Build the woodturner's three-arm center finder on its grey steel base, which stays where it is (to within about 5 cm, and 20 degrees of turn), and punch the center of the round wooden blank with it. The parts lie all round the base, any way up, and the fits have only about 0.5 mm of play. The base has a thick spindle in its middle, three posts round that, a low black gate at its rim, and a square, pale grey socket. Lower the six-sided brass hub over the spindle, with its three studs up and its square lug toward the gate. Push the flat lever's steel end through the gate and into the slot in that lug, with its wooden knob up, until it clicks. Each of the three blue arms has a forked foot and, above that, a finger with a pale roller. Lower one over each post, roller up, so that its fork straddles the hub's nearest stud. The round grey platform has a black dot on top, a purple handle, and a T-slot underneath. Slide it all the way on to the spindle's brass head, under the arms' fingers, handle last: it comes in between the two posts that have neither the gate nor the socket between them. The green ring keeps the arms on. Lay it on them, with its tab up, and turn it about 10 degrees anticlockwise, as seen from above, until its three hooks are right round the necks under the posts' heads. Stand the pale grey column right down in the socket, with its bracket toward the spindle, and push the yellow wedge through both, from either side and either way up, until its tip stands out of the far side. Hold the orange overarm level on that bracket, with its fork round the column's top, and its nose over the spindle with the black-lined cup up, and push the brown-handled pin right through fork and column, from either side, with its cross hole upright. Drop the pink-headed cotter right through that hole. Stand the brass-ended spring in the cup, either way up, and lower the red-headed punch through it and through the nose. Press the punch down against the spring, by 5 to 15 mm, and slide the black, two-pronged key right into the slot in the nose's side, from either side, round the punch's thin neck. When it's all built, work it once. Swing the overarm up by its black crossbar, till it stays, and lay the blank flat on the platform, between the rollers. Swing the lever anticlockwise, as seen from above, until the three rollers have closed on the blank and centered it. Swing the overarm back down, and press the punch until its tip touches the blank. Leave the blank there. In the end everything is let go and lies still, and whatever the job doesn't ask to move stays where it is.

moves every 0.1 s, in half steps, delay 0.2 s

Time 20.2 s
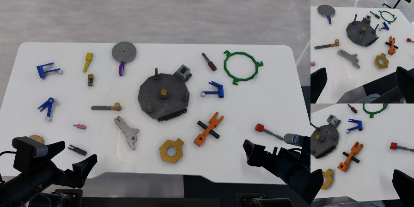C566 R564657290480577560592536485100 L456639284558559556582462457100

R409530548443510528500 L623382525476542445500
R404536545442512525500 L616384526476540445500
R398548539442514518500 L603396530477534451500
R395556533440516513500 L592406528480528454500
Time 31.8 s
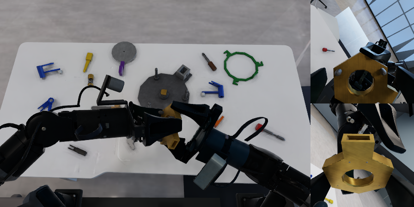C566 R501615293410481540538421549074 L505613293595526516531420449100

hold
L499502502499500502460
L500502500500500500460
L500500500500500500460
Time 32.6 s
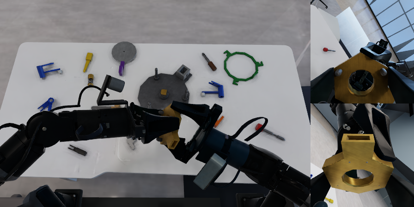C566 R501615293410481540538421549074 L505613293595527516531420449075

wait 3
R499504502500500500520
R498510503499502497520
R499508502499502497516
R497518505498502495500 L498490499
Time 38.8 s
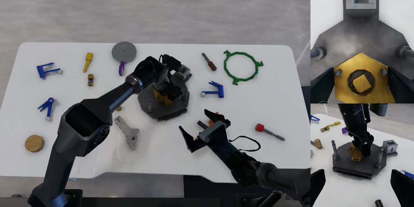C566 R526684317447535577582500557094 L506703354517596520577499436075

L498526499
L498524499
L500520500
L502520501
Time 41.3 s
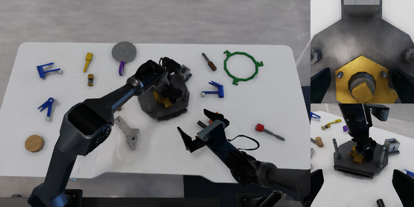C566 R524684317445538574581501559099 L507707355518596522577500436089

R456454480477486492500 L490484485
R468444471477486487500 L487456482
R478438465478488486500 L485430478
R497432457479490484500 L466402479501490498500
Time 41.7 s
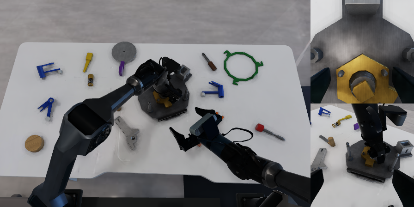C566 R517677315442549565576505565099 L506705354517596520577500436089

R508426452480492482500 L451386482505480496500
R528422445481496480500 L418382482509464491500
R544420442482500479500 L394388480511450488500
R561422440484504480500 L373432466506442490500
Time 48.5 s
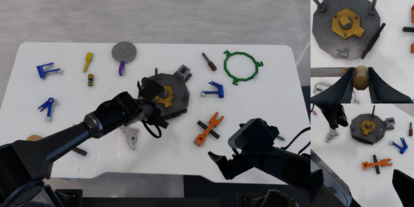C566 R540643289460577549577499564099 L501680318528592529574498433020

L610552401496558511490
L594574413492550514490
L567588437491536516490
L549592454491528516490
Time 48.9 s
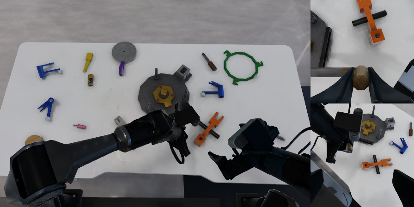C566 R540643289460577549577499564099 L520689302530594517547500412020

L523572492495518509490
L507552520499510502490
L499522534
L496506541
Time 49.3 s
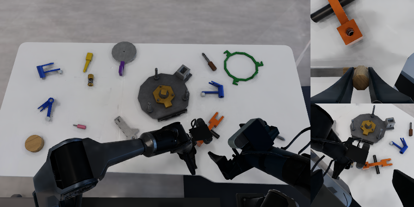C566 R540643289460577549577499564099 L524704298523597509535500406020

L495500525
L500498512
L505496503
L507496499
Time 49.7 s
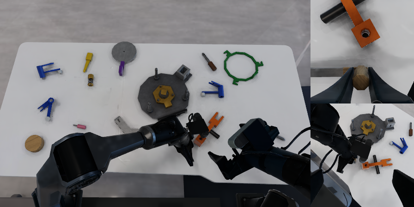C566 R540643289460577549577499564099 L522705304524597510536500407020

L507496499
L507496499
L507496499
L504498500
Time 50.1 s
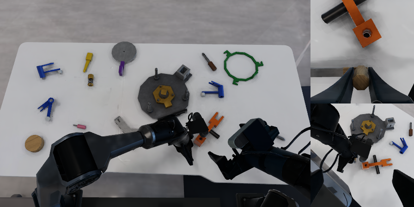C566 R540643289460577549577499564099 L522705303525596509536500407020

L504498500
hold
hold
hold
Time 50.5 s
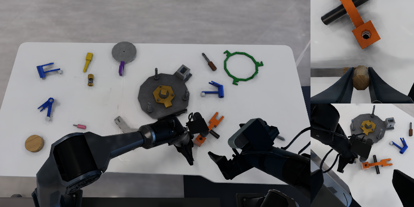C566 R540643289460577549577499564099 L523704304525596509536500407020

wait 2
L499498502
L500496504
L497498510
L492500514
L490502513
L490502515
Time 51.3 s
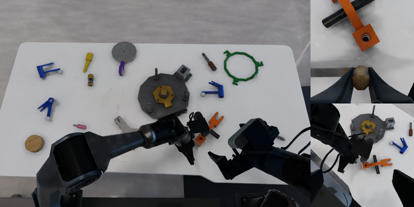C566 R540643289460577549577499564099 L523704304526596510535500406020

L490502517
L490502513
L489500517
L489498519
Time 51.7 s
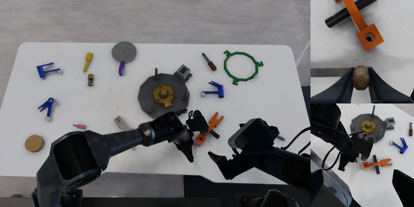C566 R540643289460577549577499564099 L523704305526596509535499406020

L491498516
L491498516
L489500517
L489500517
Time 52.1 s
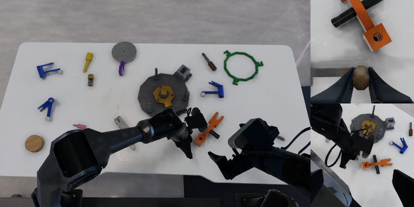C566 R540643289460577549577499564099 L522704308526596509535500406020

L489498517
L489498517
L490500515
L489500517
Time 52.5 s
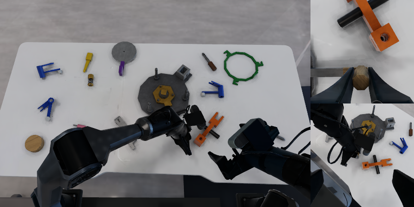C566 R540643289460577549577499564099 L521704310526596509535500406020

L488500518
L489500517
L491498511
L493498505
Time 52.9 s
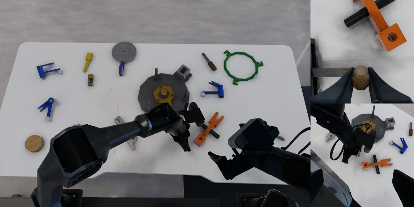C566 R540643289460577549577499564099 L520705313527596510535500406020

L495500502
L495500502
L493500501
L495498502
L495500502
L496500500
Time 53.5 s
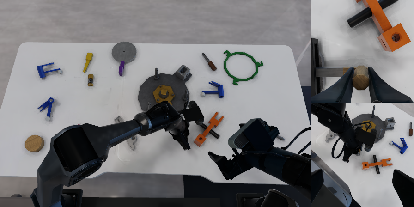C566 R540643289460577549577499564099 L520705313526596509535500406020

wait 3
L496500503
L495502504
L496500507
L496500507
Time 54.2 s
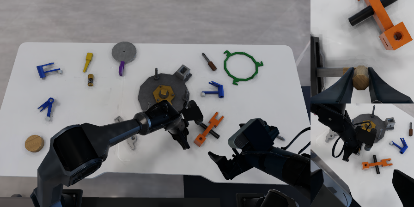C566 R540643289460577549577499564099 L519705314526596509535500406020

L498500508
L498500508
L499500511
L497500514
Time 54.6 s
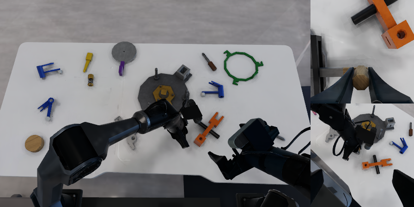C566 R540643289460577549577499564099 L519705314526596509535499406020

L497500517502500501490
L497502519
L497502517503500502490
L495502518
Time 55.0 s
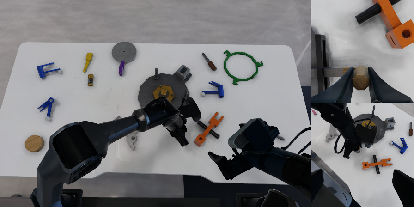C566 R540643289460577549577499564099 L518705316525596509535499406020

L494500519
L495502518
L495502518504500500490
L496502520
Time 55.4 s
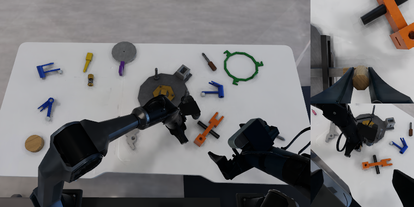C566 R540643289460577549577499564099 L517705318525596509536500407020

L497502519
L495502522506500501490
L495502522506500501490
L496502520
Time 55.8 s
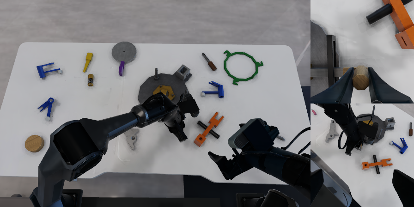C566 R540643289460577549577499564099 L517705320525596510535500406020

L495502525
L493502528
L493502528506500501490
L493504526
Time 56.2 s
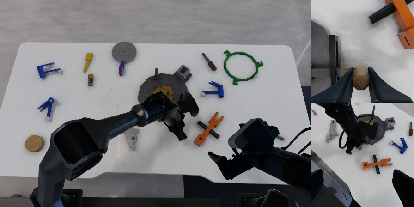C566 R540643289460577549577499564099 L516705322525596510535501406020

L490504531506500501490
L490504531506500501490
L491502532507500499490
L491504532507498499490
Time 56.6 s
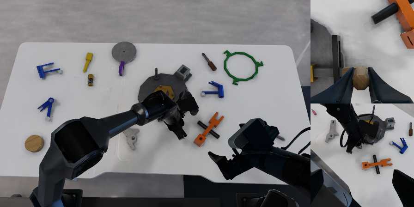C566 R540643289460577549577499564099 L516705322524597510535501406020

L491502532507498499490
L491502532507498499490
L491502532507498499490
L492502530507498499490
L492502530507498499490
L492502530507498499490
R485504506503496506500 L495502522504498500516
R471508511507492513500 L497502514503498499516
R453514519513488521500 L497502514503498499513
R440520526518486529500 L500502504
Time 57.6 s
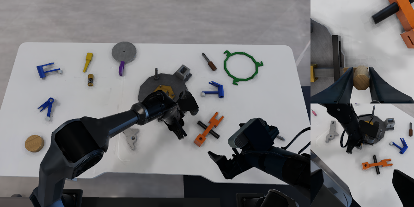C566 R539643290458576550577500564099 L515705323524597511535502406034

R436528537524490531500 L496488503
R438532546528492536500 L495476502
R455542553529500534500 L488450498
R471548557530508533500 L481424497
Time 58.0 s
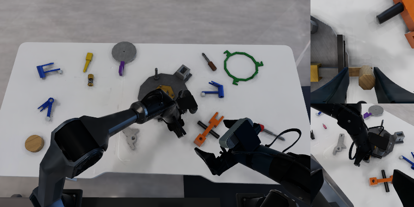C566 R529648295444562554572505569099 L515705323524597511535502406035

R496554557527516526500 L476394514509496491500
R515562556524520518500 L472376535517490482500
R535566549522524510500 L452384570526480473500
R544566540519524506500 L435408588531472469500
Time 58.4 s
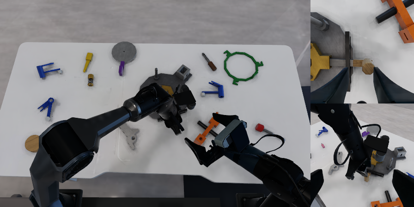C566 R527657303439543566576507565099 L512690326527595515538504407036

R547558531516524500500 L408450595531466474500
R549552523514524496500 L390480595530462475500
R546542516510520494500 L376498582530460480500
R542538512507516495500 L371504572529458482500
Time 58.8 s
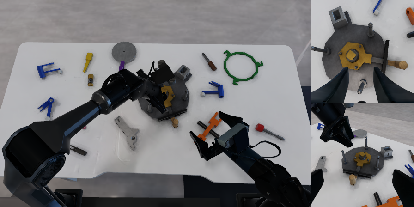C566 R534667308447535577583504555099 L496679343536585538555513418036

R524524506505510496500 L365506558529458484500
R512516502 L359506548528458486500
R504510500 L354506533528458490500
R503510499 L350506522529460493500
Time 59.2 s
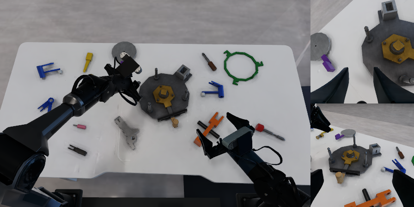C566 R540670310454533582588502548099 L472681355530575559575520437036

R499510497 L349506503529458493500
R499510497 L349506492530458496500
R500510500 L350506474528458499500
R500506500 L351506463527458501500
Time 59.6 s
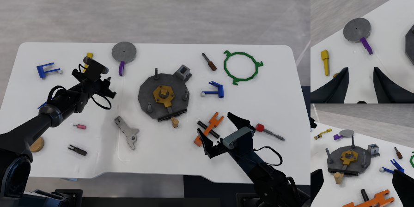C566 R540670310454533583588501548099 L445682357515564575588526460036

L356508445526458503500
L361512432525458505500
L382522421517462507500
L399530414510466508500
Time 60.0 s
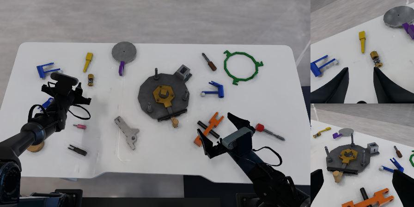C566 R540671310455534583588500548099 L419685349493553584594533487036

L427544418500474504500
L444556423494478503500
L468552459493486501500
L481546489494492499500
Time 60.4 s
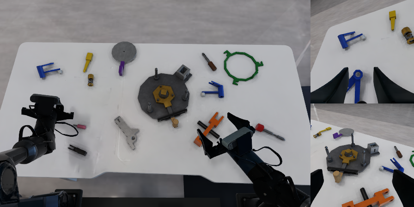C566 R540671310455534582588500548099 L403691336476551583593537505036

L491532509
L494522515
L499510513
L505504507
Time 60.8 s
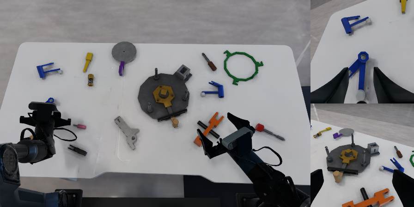C566 R540671310455534582588500548099 L399697335472554580592538507036

L507502504
L508502502
L508502502
L508502502
L506502501
L504502500
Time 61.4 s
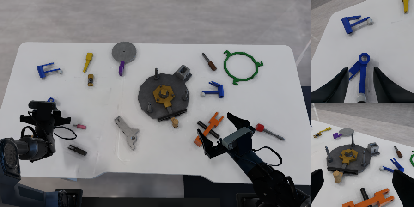C566 R540671310455534582588500548099 L399698336472554580593537507036

L504502500
hold
hold
hold
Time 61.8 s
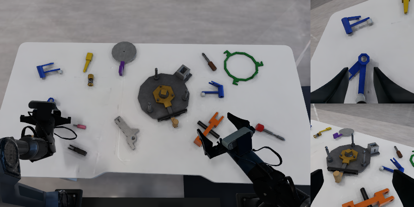C566 R540671310455534582588500548099 L399698336472553580593537508036

hold
hold
L500508512500502500511
L500516525502504501511
L495520538502502501505
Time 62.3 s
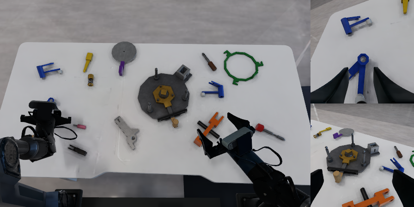C566 R540671310455534582588500548099 L400698336473554580593536507041

L489518544
L486516542
L487516536
L486512529
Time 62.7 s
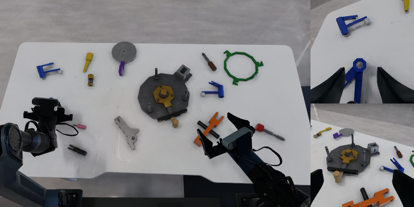C566 R540671310455534582588500548099 L399703342474554580593537506046

L489508524
L489504517
L490502513
L492498507
